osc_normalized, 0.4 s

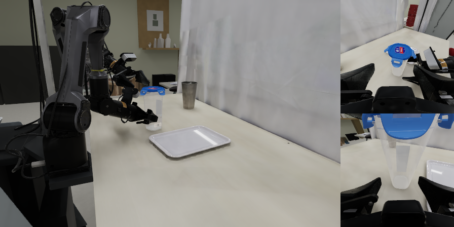R 261 -50 63, 79 46 -41, 50 -86 1, 94. L 263 39 179, 56 -68 -47, -78 -63 -2, 99. Camera 48 -833 323, 36 88 -29, 93 -38 0

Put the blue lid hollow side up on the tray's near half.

[-0.214, -0.123, 0.117, -0.004, 0.005, 0.013, -1.00, 0.065, -0.011, 0.109, 0.173, 0.174, 0.223, -1.00]
